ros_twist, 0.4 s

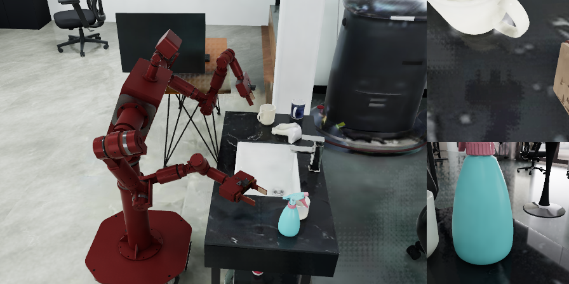R 632 -351 107, 82 -57 0, -57 -82 0, 74. L 593 377 143, 45 -4 -89, -9 -100 -1, 57. Base. Camera 566 -1566 1193, -8 82 -56, 100 9 0

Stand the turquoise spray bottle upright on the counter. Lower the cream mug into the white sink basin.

right_twist: {linear: {x: 0.000, y: 0.000, z: 0.000}, angular: {x: 0.00, y: 0.00, z: 0.00}}
right_gripper: {position: 0.074}
left_twist: {linear: {x: 0.000, y: 0.000, z: 0.000}, angular: {x: 0.00, y: 0.00, z: 0.00}}
left_gripper: {position: 0.056}
cmd_vel: {linear: {x: 0.052, y: -0.003}, angular: {z: -0.006}}
